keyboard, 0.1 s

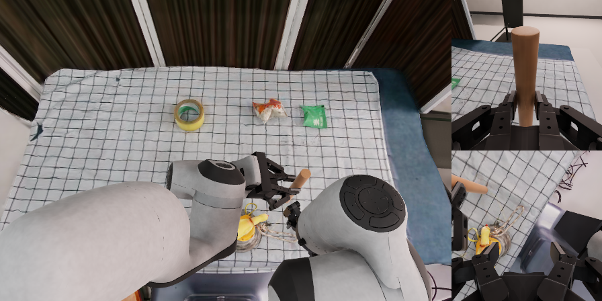R 162 630 68, 0 100 -2, 49 -2 -87, 68. L 169 694 215, 88 46 10, 11 -1 -99, 23. Camera 866, -1 91 41, 100 1 0

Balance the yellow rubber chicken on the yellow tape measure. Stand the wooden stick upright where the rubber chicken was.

R> x1 L> x23
